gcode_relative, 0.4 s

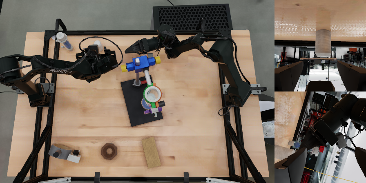R 213 46 124, -28 96 1, -32 -10 94, 62. L 244 195 80, 86 6 -51, -7 100 0, 62. Camera -160 -3 949, 21 1 -98, 0 -100 -1

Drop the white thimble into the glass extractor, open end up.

T1 G91 G1 X0.0 Y0.0 Z0.0 A0.0 B0.0 C0.0 S62.6
T2 G91 G1 X4.6 Y3.9 Z-3.7 A0.2 B-0.2 C0.8 S62.2
